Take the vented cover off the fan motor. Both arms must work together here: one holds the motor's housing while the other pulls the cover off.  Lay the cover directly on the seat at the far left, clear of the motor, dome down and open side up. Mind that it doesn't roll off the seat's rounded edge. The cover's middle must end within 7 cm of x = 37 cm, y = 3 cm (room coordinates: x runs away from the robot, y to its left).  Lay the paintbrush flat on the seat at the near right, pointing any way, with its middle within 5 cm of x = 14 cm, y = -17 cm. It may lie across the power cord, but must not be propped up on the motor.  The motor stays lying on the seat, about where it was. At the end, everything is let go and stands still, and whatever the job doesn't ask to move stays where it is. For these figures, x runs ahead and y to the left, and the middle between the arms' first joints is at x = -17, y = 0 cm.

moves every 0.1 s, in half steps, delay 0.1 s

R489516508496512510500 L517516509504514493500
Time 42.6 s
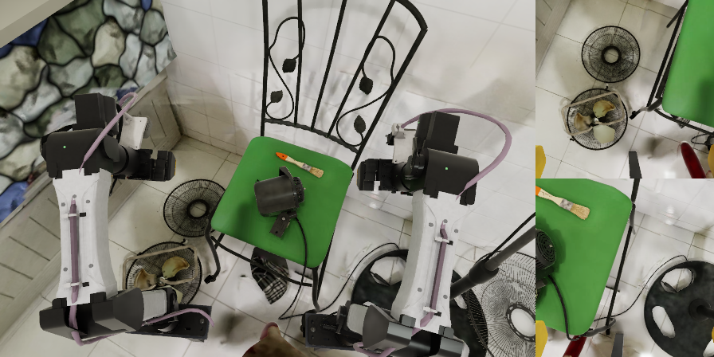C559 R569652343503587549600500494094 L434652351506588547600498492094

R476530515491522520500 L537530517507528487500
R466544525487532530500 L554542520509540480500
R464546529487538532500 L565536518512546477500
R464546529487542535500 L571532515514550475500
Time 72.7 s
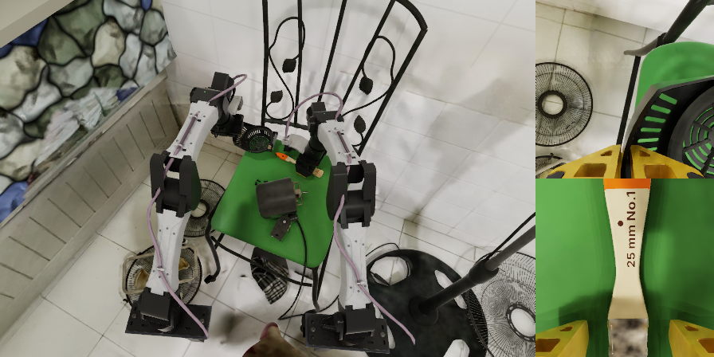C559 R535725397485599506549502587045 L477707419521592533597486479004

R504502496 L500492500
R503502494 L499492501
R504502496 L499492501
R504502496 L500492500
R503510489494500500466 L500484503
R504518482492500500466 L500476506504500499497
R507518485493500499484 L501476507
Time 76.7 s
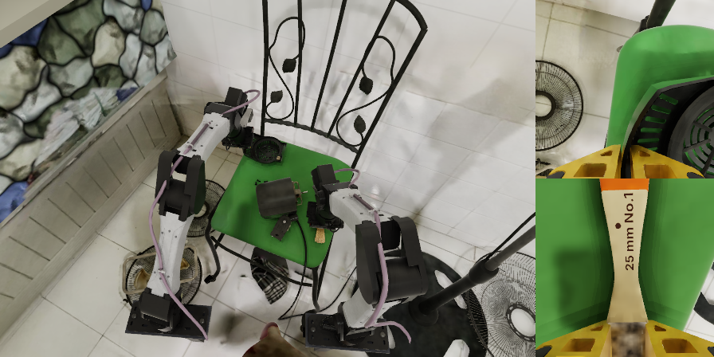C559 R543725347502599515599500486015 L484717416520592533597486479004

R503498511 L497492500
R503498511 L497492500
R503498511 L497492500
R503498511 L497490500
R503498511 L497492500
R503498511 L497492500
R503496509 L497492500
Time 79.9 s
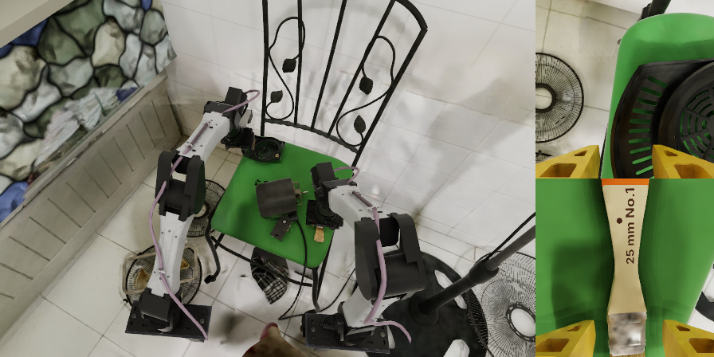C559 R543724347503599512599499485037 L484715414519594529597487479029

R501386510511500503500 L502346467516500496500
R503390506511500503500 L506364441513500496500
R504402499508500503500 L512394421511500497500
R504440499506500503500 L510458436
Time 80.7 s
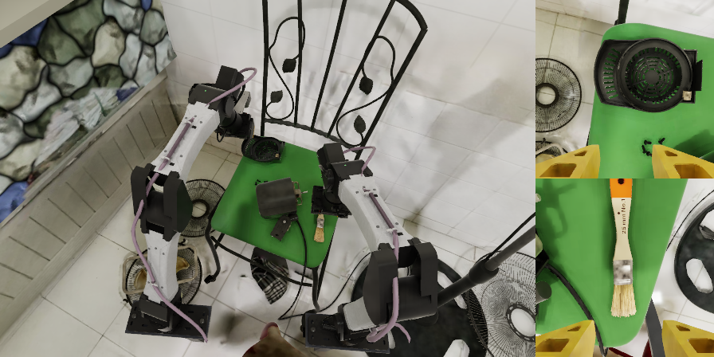C559 R544702346503599514599500484037 L485684401523590537596485478029

R500492500 L499550499489500506500
R500494500 L499550499489500506500
R500492500 L497550500490500504500
R499492501 L497550500490500504500
R499492501 L499550499489500506500
R499492501 L499544501491500506500
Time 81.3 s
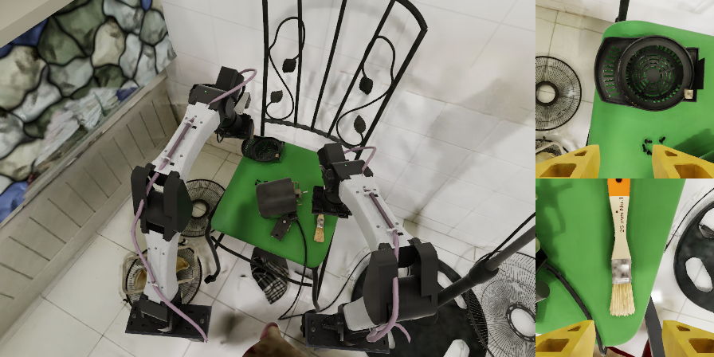C559 R544702346503599514599499484037 L485685401522590537596485478029

R499492501 L499544501491500506500
R499492501 L499544501491500506500
R500494503 L499544501491500506500
R501496501 L499544501491500506500
L499544501490500504500
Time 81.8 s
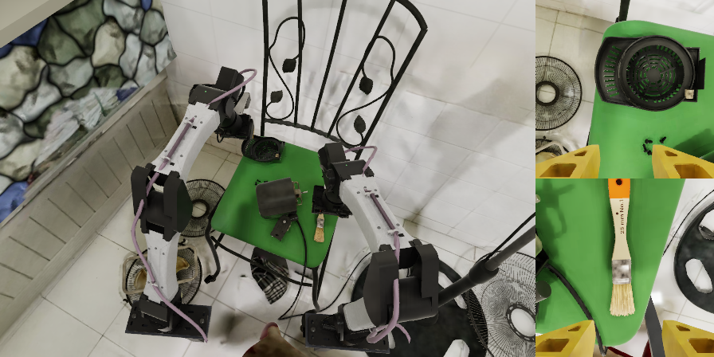C559 R544702346503599515599500484037 L485685401522590537597485478029

L500542500491500503500
L500534500493500504500
L500522500
L503518503
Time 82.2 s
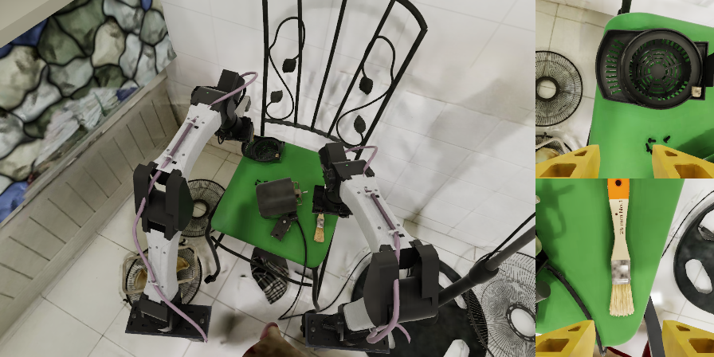C559 R544701346503599515599500484037 L484688401521592534597486479029

L503518503
L503518503
L503516503
L503516503
L504512501
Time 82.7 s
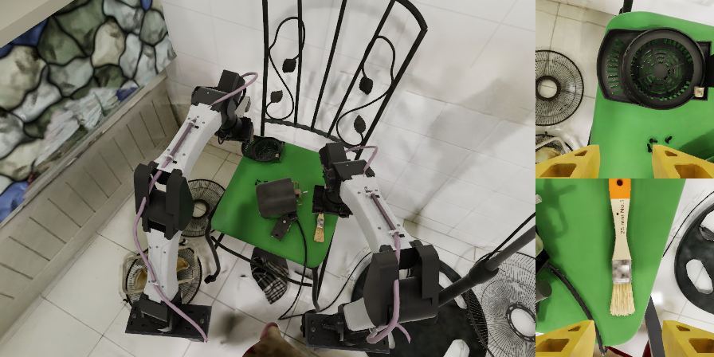C559 R544701346502599515599500485037 L484689401520592534597486479029

L504508501
L503508500
L503506500
L503508500
L503508500
L503508500
L503508500
L503508500
L503508500
L503506500
L503506500
L501506501
hold
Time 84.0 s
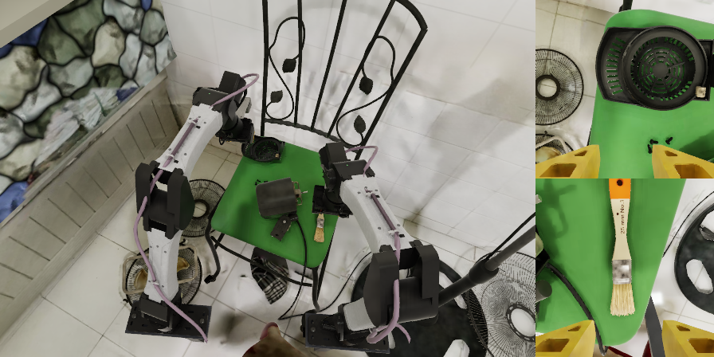C559 R544701346502599515599500485037 L484690401520592533597486479029

hold
hold
hold
hold
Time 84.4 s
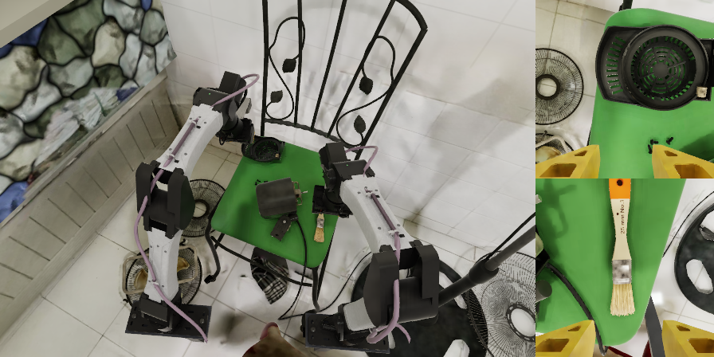C559 R544701346502599515599500485037 L484690401520592533597487479029

hold
hold
hold
hold
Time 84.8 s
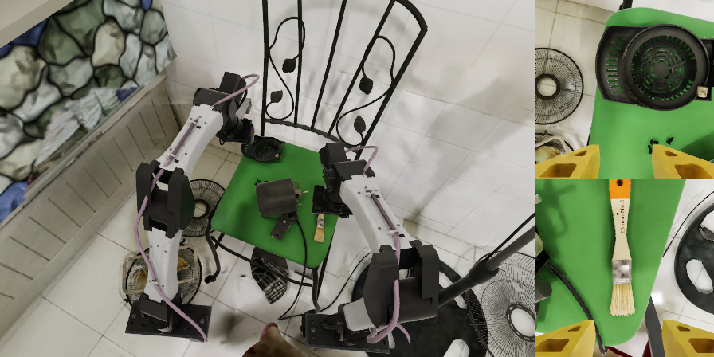C559 R544701346502599515599500485037 L484691401520592533597487479029

hold
hold
hold
hold
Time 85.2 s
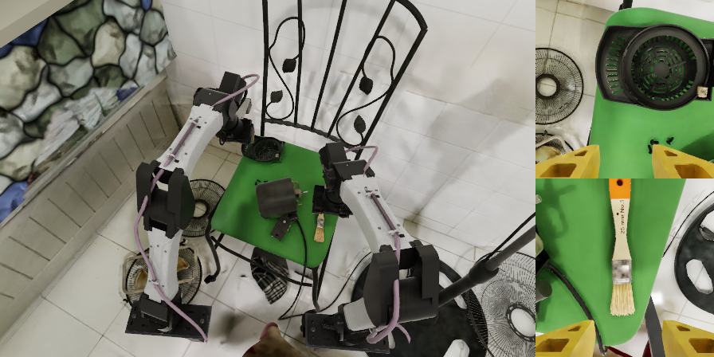C559 R544701346502599515599500485037 L484691401520592533597487479029

done
